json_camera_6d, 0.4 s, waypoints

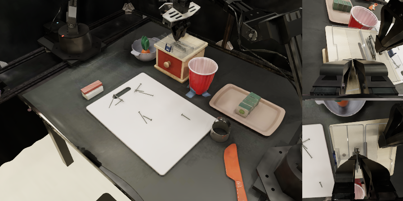R 95 -230 898, -12 61 78, 72 -48 49, 2. L 120 -258 951, 24 96 -14, -79 11 -60, 0. Camera 619, 0 -70 -71
{"right": {"position": [0.095, -0.230, 0.898], "rotation": [-0.679, -0.627, 0.381, 0.724, -0.484, 0.492], "gripper": 0.002}, "left": {"position": [0.120, -0.258, 0.951], "rotation": [0.566, -0.253, -0.785, -0.789, 0.111, -0.605], "gripper": 0.000}}

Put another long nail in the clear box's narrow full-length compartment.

{"right": {"position": [0.094, -0.234, 0.894], "rotation": [-0.679, -0.628, 0.381, 0.724, -0.485, 0.491], "gripper": 0.017}, "left": {"position": [0.116, -0.252, 0.956], "rotation": [0.573, -0.236, -0.784, -0.789, 0.099, -0.607], "gripper": 0.000}}
